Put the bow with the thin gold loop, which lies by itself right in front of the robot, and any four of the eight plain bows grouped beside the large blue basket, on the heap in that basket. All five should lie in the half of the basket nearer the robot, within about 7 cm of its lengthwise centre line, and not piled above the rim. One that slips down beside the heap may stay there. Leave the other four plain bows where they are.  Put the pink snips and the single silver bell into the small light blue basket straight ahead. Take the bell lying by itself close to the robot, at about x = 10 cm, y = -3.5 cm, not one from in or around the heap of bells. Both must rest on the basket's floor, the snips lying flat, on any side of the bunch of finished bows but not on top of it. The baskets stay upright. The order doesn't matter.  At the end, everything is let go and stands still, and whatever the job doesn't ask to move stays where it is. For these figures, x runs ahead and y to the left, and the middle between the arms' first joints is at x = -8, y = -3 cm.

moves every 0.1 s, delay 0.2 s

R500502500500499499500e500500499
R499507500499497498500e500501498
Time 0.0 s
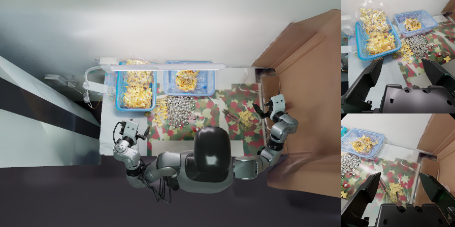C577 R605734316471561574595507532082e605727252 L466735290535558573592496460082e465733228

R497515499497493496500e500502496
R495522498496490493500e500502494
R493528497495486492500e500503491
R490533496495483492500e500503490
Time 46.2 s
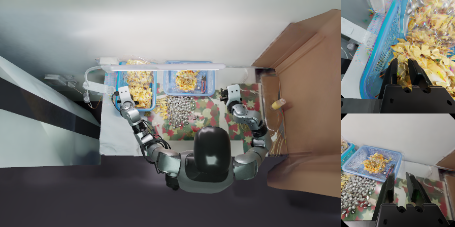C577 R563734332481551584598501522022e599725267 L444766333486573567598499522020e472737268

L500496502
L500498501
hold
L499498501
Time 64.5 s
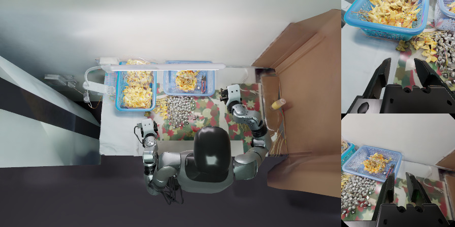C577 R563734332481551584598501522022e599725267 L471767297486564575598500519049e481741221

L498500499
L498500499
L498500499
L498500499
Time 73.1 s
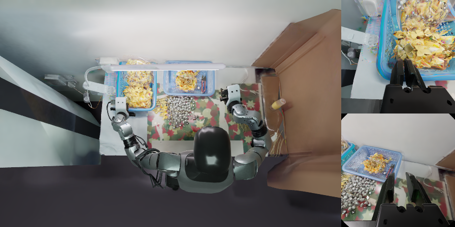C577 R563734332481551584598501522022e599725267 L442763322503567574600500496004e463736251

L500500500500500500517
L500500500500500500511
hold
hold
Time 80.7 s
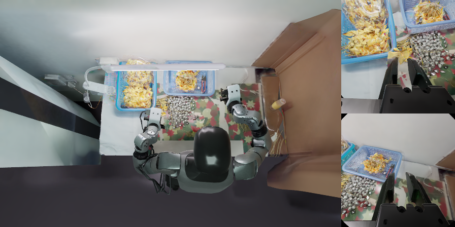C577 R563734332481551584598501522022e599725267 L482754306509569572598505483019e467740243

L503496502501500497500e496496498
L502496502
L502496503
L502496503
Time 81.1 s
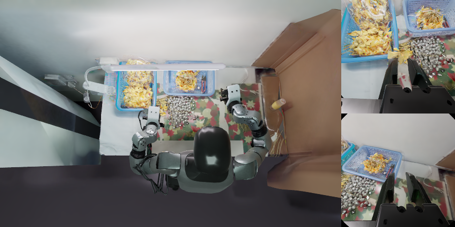C577 R563734332481551584598501522022e599725267 L482752307509569572599501487019e464737243

L501497502
L501498501
hold
hold
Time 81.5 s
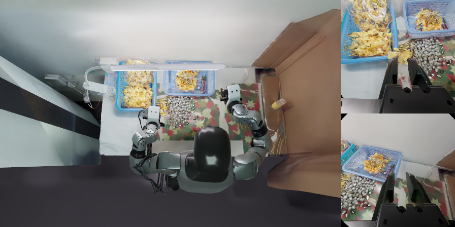C577 R563734332481551584598501522022e599725267 L482751307509568573599501487019e464737243

hold
hold
L497500505501497499500e502502502
L487503516502489497500e506506509
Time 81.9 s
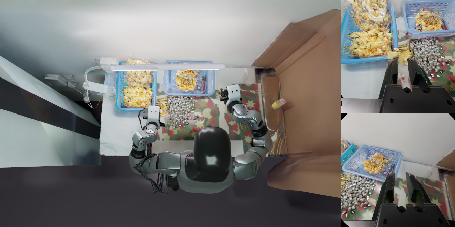C577 R563734332481551584598501522022e599725267 L482751308509567573599501487019e464737244

L474508529501478496500e512511518
L465517538499470496500e517513527
L465525539496467497500e520513532
L469531534492468499500e522510533
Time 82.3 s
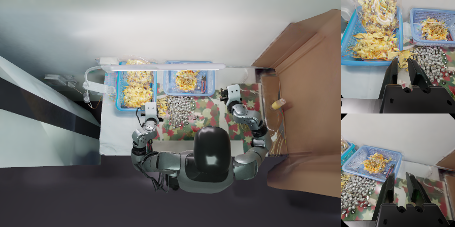C577 R563734332481551584598501522022e599725267 L476751317498565576600495507019e468740249

L476530527490472502500e522506532
L485525519490478504500e519503527
L491518511492486505500e513501518
L496509505496494504500e507501508
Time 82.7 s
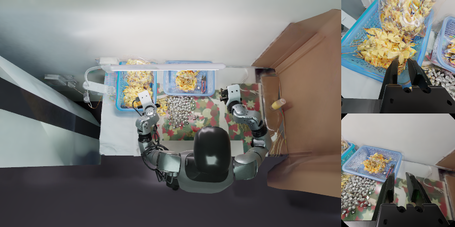C577 R563734332481551584598501522022e599725267 L468760328474571566591496541019e474743259

L499504501498498503500
hold
L502500501
L502499502
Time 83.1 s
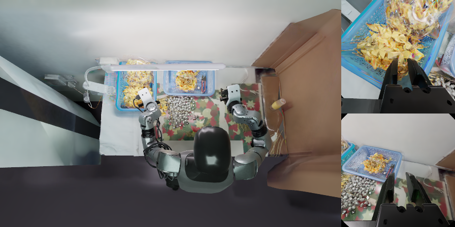C577 R563734332481551584598501522022e599725267 L467763329468573561589500546019e477743263

L502499502
hold
hold
hold
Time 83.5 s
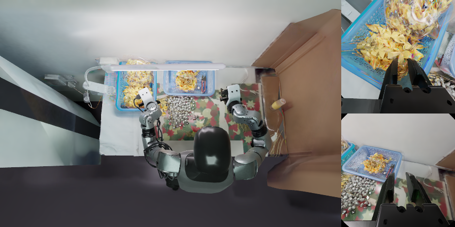C577 R563734332481551584598501522022e599725267 L467763329468572561589500546019e477743263

hold
L500500500501500500514
L500500500500500500512
L500500500500500500507
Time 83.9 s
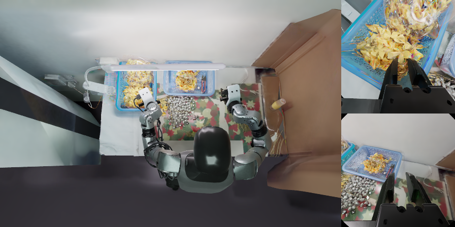C577 R563734332481551584598501522022e599725267 L467763329468572561589501546023e477743263

hold
hold
hold
L500491499504500501500
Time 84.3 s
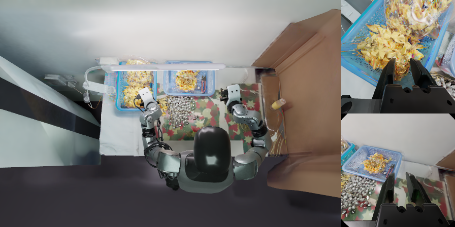C577 R563734332481551584598501522022e599725267 L467763329467572561589501546030e477743263

L499481499507500503500
L499465494514500506500
L500455488518500508500
L500458487517500508500
L501464490514500506500
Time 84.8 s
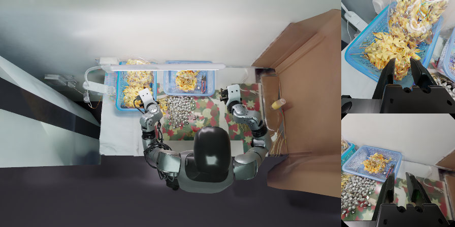C577 R563734332481551584598501522022e599725267 L466754327463562569589501546030e477744261

L500480494508500503500
L500492497504500501500
hold
hold
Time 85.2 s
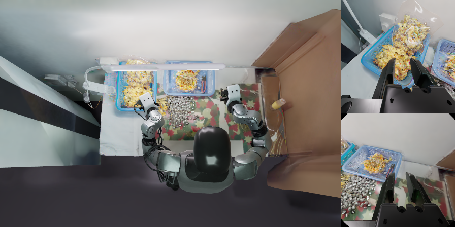C577 R563734332481551584598501522022e599725267 L467745325460550576589501546030e476744257

hold
hold
hold
hold
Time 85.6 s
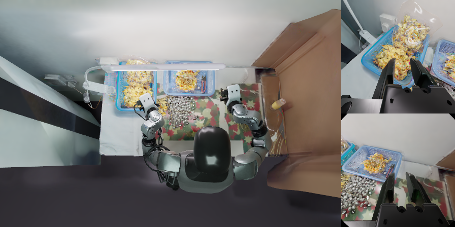C577 R563734332481551584598501522022e599725267 L467745325460550577589500546030e476745257

hold
hold
hold
hold
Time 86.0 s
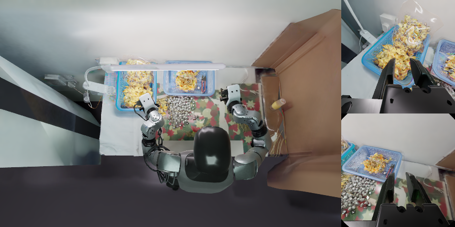C577 R563734332481551584598501522022e599725267 L467745325460550577589500546030e476745257

hold
hold
hold
hold
